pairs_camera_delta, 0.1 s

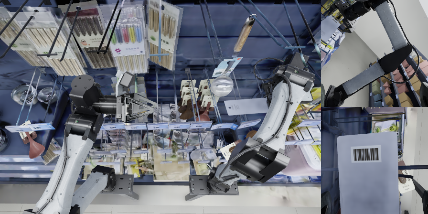R 437 -9 705, 40 30 87, 5 93 -35, 94. L -29 0 541, 100 5 -3, -4 15 -99, 98. Camera 1707, -1 -49 -87

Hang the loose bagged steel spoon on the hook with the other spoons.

R: position x=-4 y=+1 z=+10 rotation rx=-5.3 ry=-0.1 rz=-0.5 grip=-1 | L: position x=+0 y=+0 z=+0 rotation rx=-0.1 ry=-0.1 rz=-0.1
